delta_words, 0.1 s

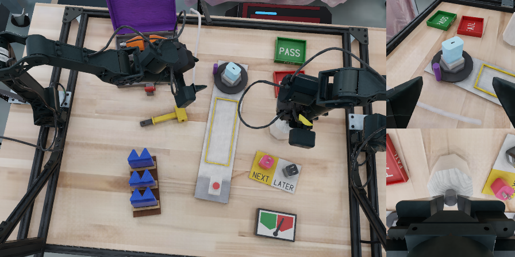R 269 854 261, -20 98 3, -15 0 -99, 19. L 19 848 389, 79 57 23, 28 0 -96, 79. Camera 964, 0 97 26, 100 0 0

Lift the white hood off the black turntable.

R down 1 tipaway 0 close 12 L right 0 tipaway 0 open 1
